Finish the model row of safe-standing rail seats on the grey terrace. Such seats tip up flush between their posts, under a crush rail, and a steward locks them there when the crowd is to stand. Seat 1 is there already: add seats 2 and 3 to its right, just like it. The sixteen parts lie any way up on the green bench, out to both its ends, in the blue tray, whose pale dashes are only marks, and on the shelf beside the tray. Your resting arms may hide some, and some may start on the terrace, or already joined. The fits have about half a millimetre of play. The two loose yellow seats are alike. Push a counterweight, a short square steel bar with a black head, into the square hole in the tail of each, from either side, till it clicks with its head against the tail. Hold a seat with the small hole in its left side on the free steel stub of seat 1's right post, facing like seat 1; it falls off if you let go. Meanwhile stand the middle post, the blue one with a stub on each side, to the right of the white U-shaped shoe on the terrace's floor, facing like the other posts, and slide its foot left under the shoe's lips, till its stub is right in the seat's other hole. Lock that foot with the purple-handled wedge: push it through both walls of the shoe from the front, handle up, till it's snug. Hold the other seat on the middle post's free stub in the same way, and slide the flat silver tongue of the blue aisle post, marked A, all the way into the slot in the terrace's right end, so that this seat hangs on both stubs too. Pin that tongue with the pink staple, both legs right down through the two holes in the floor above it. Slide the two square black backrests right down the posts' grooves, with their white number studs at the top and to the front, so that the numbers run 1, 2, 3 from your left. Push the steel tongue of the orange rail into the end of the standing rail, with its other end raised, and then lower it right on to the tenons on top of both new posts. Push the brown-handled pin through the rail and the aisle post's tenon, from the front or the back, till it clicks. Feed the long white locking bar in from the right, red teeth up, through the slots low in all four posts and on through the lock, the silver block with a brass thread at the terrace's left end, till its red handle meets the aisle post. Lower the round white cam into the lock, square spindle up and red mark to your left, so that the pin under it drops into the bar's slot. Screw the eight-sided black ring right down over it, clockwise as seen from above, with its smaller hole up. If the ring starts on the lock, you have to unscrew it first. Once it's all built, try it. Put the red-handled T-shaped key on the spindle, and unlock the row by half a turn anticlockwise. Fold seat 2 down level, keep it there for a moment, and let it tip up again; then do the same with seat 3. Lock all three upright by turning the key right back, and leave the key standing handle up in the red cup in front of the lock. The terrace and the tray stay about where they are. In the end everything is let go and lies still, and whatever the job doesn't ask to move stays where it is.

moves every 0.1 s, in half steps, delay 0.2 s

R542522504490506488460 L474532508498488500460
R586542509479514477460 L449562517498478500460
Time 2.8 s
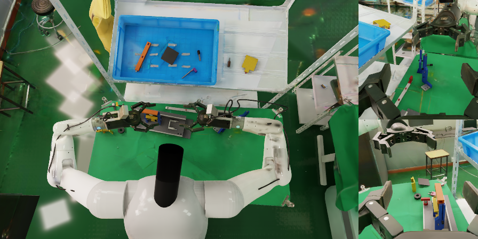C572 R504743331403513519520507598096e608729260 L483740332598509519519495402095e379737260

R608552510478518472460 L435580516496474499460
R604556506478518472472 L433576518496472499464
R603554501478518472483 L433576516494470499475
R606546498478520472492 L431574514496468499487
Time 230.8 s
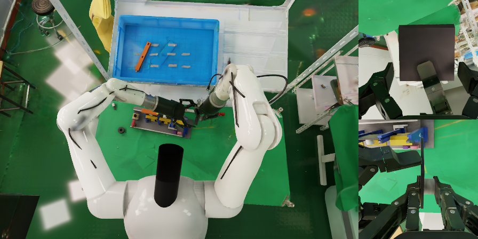C572 R530752329480598500595520476018e556635283 L529751330585551488530471591088e410679306

L477488507
L491496505
hold
hold
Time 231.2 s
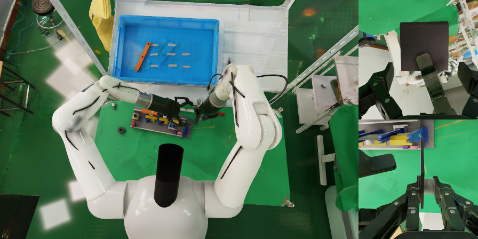C572 R530752329480598500595520476018e556635283 L524748331585551489530471591088e407678305

L496500501
L496500501
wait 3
R514498504497524495490 L456506493498494488500
R525496508491548493490 L413512485496490475500
R532502519493554495490 L391518484494484471500
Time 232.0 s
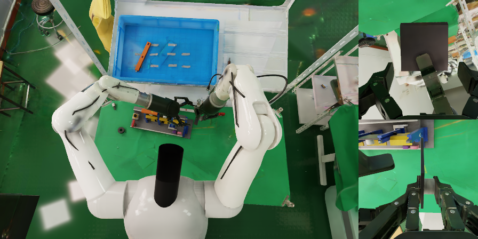C572 R530752329481598500593518468018e555635283 L521748330587549489529469591088e402682301

R530510527494556497490 L394508476496482471500
R523518534496558501490 L395504472498480475500
R512524538497558504490 L395502472497480479500
R499532536495556507490 L398500468498478484500
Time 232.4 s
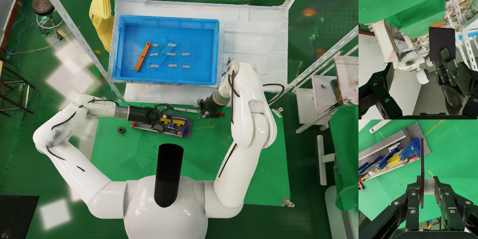C572 R536753335483598503572515432018e553637285 L499752326595532499512467594088e382694286

R489536531490554511490 L398500466498478486500
R482540526488554512490 L396496464498478490500
R478540523488554514490 L394498464497476493500
R483538522486552514490 L396492464496478501500
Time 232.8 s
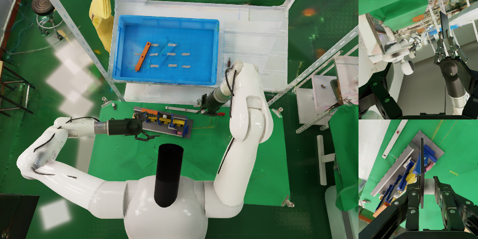C572 R534760342478597505537513408018e553641290 L478751319597522513495468595088e369700264

R491536521484552514490 L396490466493480507500
R494540525485552516490 L408478482493484517500
R493546531485554516490 L418476494490490527500
R481534519491536509490e483522522 L465482517492502529500
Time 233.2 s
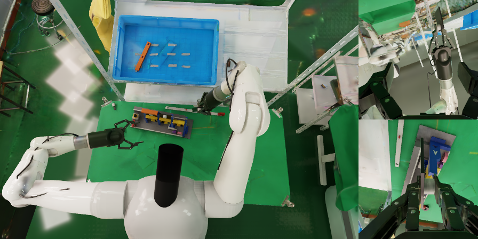C572 R531766346471595505503506400018e554647295 L460750312594526524483473595088e365699247

R465518503495516503490e458502508 L505498535488512528500
R451504493498506502490 L548516546484520528500
R453500489 L569530549482522526500
R449498486 L583540553484522524500
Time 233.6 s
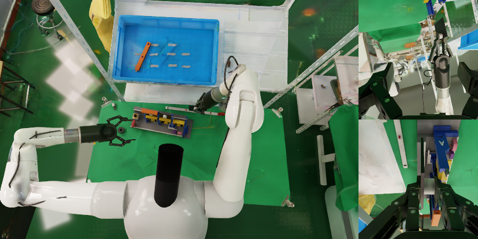C572 R524772349466594507480500402018e551650299 L456749317586548516492483598088e367696253

R447500486e437486490 L585546551487520522500
R449500486e430490492 L588548550489518523500
R450500484 L590546550491516521500
R458500486 L583540543493514517500
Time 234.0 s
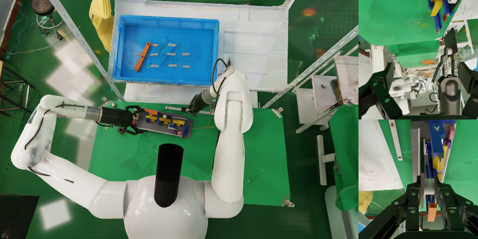C572 R515772346466594507481500402018e543648297 L470756327579561501505492600088e377687279

R463500490 L572538531496512514500
R473500494e461500492 L550530518497508510500
R481498493e462502494 L537520512497506508500e559486537
R493500495 L519510505e535488519
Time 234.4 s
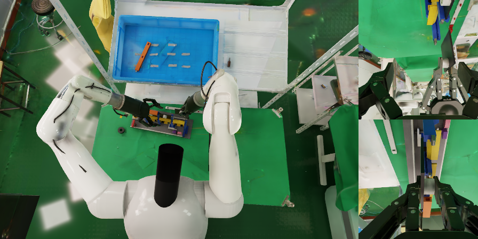C572 R506772344466594507481500402018e534647296 L486765336571570491515497599088e396682299

L512498500
hold
hold
hold
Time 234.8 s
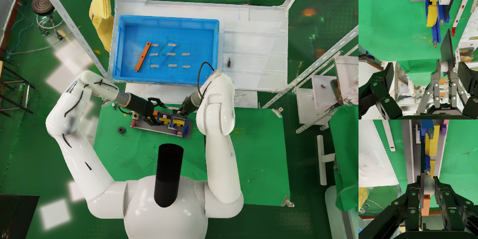C572 R505772343466594507480500402018e531647295 L488766336569572489516499599088e401680302

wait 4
R498504498
R499508496
R497510493
R495510493500500502490
R496510497
R498510500
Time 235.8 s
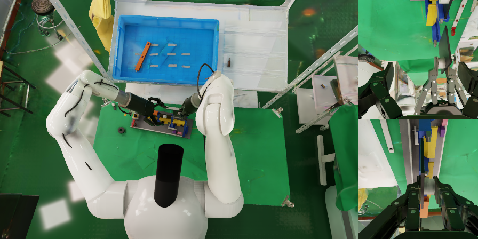C572 R504774342466594506481500402018e530647295 L488766336569572489516499599088e402680302

R498506498e490506502
Re488504500
hold
hold
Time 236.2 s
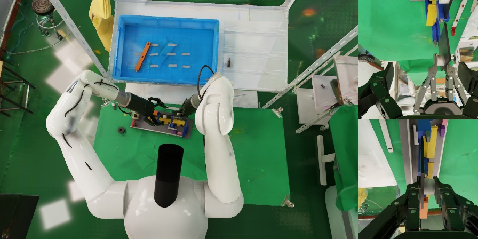C572 R504775342465594507480500402018e530648296 L488766336569572489516499599088e402680302

hold
R500504498
R500504498
hold
R500502500
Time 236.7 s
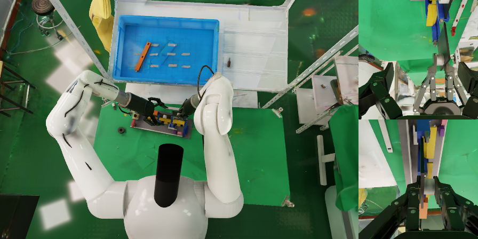C572 R504775342465594506480499402018e529648296 L488766336569572489516499599088e402680302

R500506500
R500508500
R498510500
R500512500
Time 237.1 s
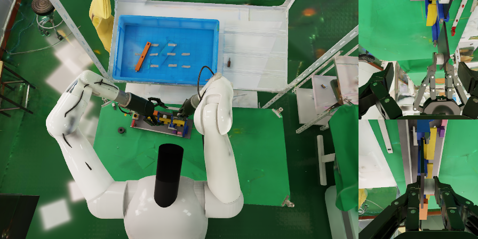C572 R504776342465594506480500402018e529649296 L488766336569572489516499599088e402680302

R500514498
R500516500
R500516500
R500510500
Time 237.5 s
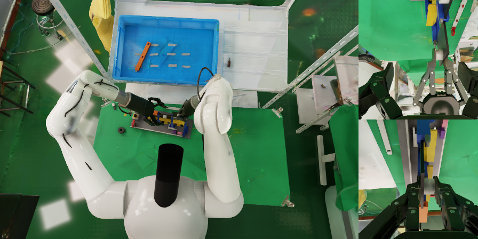C572 R504779342465594506480500402018e529650297 L488766336569572489516499599088e402680302

R500510500
R500514500
R500516498
R500510500
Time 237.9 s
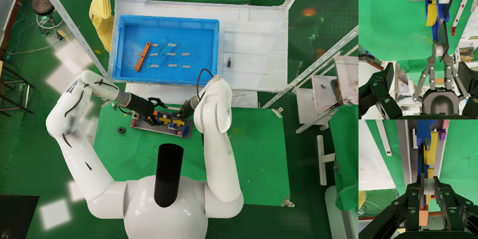C572 R504781342466594506481500402018e529651298 L488766336569572489516499599088e402680302

R500510500
R500512500
R500516500
R500510500
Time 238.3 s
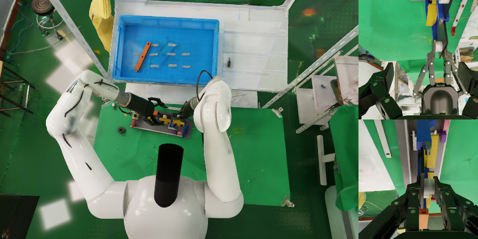C572 R504783342466594506481500402018e529652299 L488766336569572489516499599088e402680302

R500510500
R500512500
R500516500
R500510500
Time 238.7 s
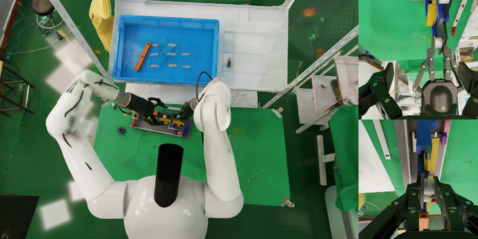C572 R504786342466594506481500402018e529653300 L488766336569572489516499599088e402680302

R500510500
R500512500
R500516500
R500510500
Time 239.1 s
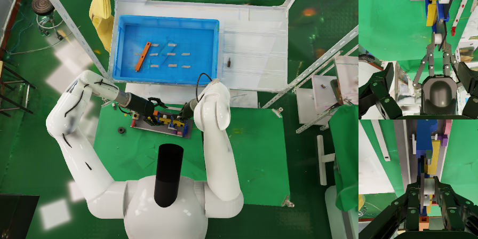C572 R504788342466594506481500402018e529655300 L488766336569572489516499599088e402680302

R500510500
R500512500
R500516500
R500510500
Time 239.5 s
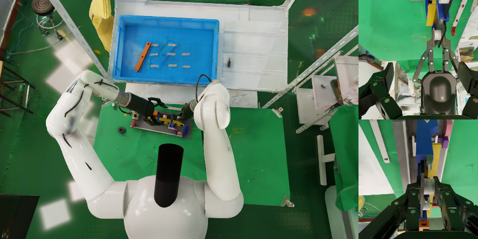C572 R504791342466594506481500402018e530656301 L488766336569572489516499599088e402680302

R500510500
R500512500
R500516500
R500510500
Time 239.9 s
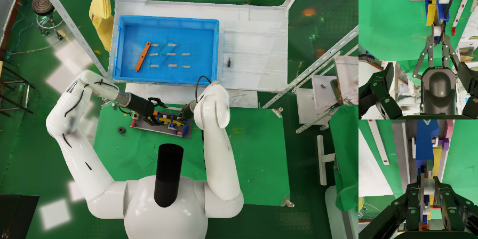C572 R504793342466594506481500402018e530657302 L488766336569572489516499599088e402680302

R500510500
R500512500e514502504
R500516500e516504504
R500500500
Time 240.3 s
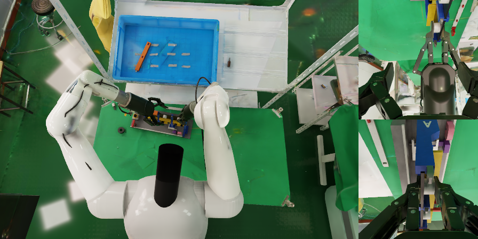C572 R504795342465594506481500402018e530658303 L488766336569572489516499599088e402680302

hold
hold
hold
hold
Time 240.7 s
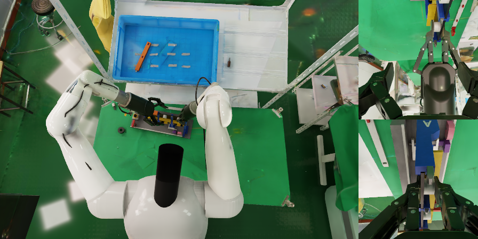C572 R504795342465594506480499402018e532658303 L488766336569572489516499599088e402680302

R500500500500500500514
R500500500500500500510
R500500500500500500508
hold
hold
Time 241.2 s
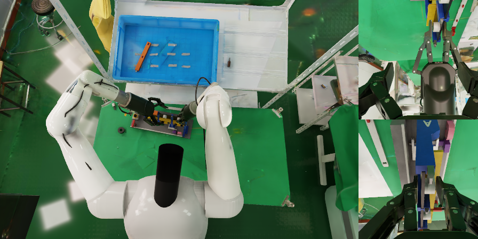C572 R504795342465594506480499402027e532658303 L488766336569572489516499599088e402680302

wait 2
R502492500
R502484500
R502470502
R500462502
R500458502
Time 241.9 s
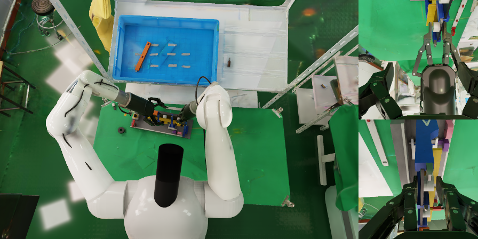C572 R504792342465594506480499402027e531656302 L488766336569572489516499599088e402680302

R502460500
R502476502
R500492502
hold
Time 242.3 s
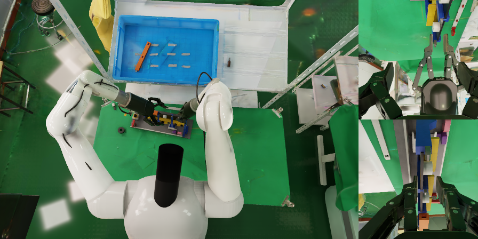C572 R504785342465594506480499402027e531653300 L488766336569572489516499599088e402680302

hold
hold
R522480487497502510500 L473492528515506508460
R542460474495502519500 L449484557530512517460
R557454472495506521500 L445482567537512524468
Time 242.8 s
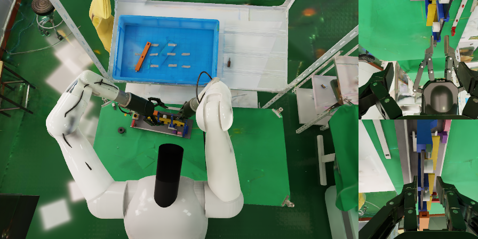C572 R504784341463593505481498402027e536652299 L487766338568573491518495598078e402678302

R551458467494508523500 L451488559536514528487e519430481
R554462466494506523500 L455480560539516526500e520428477
R556466464495506521500 L457474560539516524500
R556468464499508520500 L451468559539518524500
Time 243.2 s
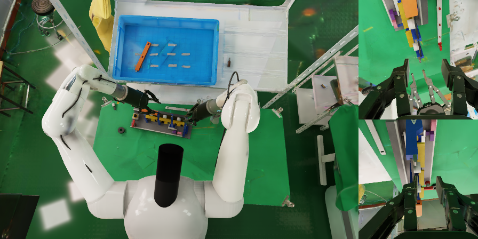C572 R516775334449586504478491403027e555650297 L476762351553584506531474591046e405667298

R556468462501510522500 L444462560541518524500
R555470460501510522500 L432462563541518526500
R553472457503510523500 L421464567539518526500
R551472457505510523500 L418472575537516526500
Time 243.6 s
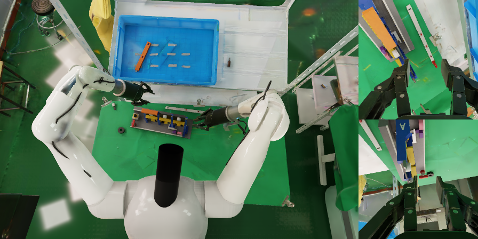C572 R526769327438578506475488404027e573651292 L467756361542588522547459578046e405658293

R551474455505512523500 L419476579534516527500
R543480456507512523500 L430478587534520529500
R535486455507512523500 L439478594534522529500
R525494455507512521500 L451480596536526530500
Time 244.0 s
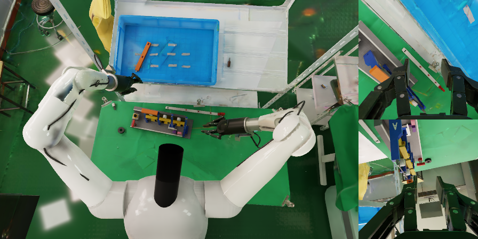C572 R536764318427567513471487405027e592656281 L451750377529587540566452558046e403654289

R518500458509512522500e575550418 L459482595536530530500
R506506458509512524500e571564418 L477486586534534529500
R500514460509512524500 L490490581534538531500
R476524468507508523500 L510500570532542531500e481540517
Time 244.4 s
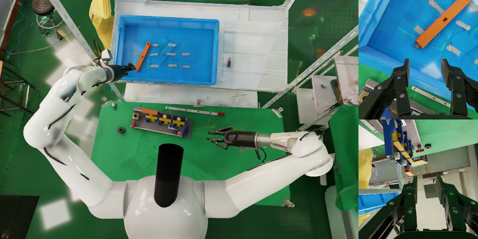C572 R541764308418553524465488407027e608668267 L442745398520579559588459525046e402657290

R456532473505506523500 L519510562532544531500e477548519
R446536482503504523500 L532522555529548535500
R444538483501500520500 L541528553529548535500
R451534491502500516500 L546520556525538532500
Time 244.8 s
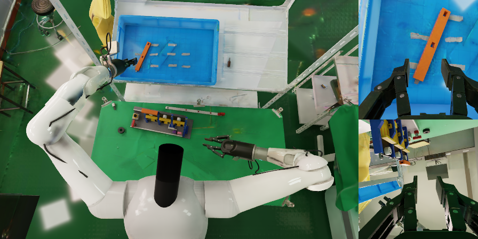C572 R535769303413539529464486408027e615682259 L445746410522570568597478491046e400663293

R452528495498498514500e491564535 L544510557522528530500
R464520499499498510500 L537500548517520523500
R476514500501498506500 L525504532510514516500
R490506499 L512502516505506507500
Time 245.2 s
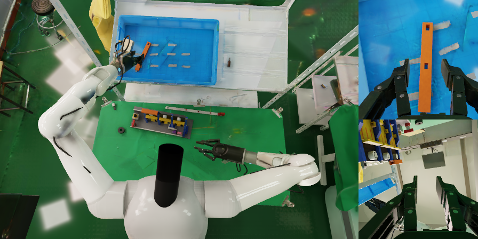C572 R524776301408529527467483407027e616696263 L453748423525563574593506464046e403669299

L508500503
hold
hold
hold
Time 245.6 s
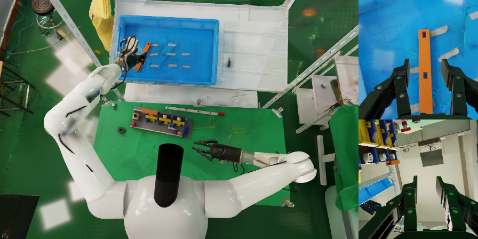C572 R523776300408528527468482407027e615699265 L455749424525562574592509462046e406671301

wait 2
L502518510
L503534519496500497500
L504544517
L506538513
L507530509
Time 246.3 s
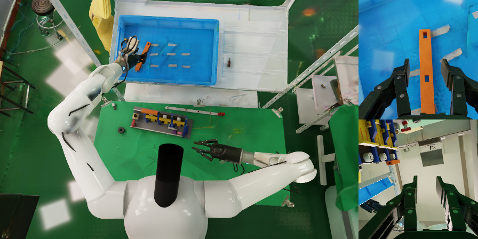C572 R523776301408528527467482407027e615699265 L455753428525563574592508462046e407674303

L505514507
L503512505
L503514507
L503518507
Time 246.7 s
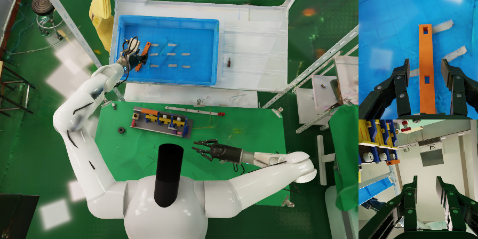C572 R523776301408528527467482407027e615699265 L456757429525563573592508462046e408678305

L505516507
L505516505
L503514505
L502510502
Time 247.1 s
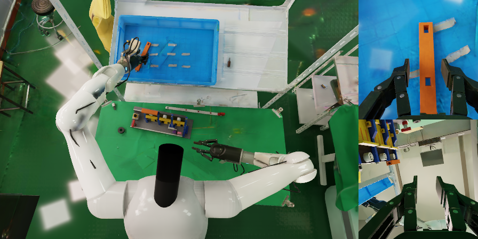C572 R523776301408528527467482407027e615699265 L456760430525563573592508462046e409680306

L504504501
hold
hold
hold
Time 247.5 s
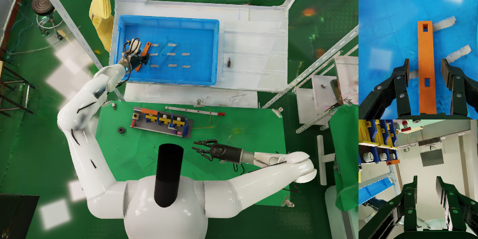C572 R523776301408528527467482407027e615699265 L457761431526563573592508461046e410681307

hold
L500502500500498498460
L500502500500498498460
L498502500500500502466
L498498502500500502478
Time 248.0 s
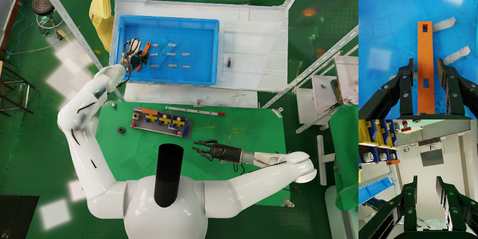C572 R523776301408528527467482407027e615699265 L457762431526563574592507462028e410681307

L498500500500500500478
L500500500500500498478
hold
hold
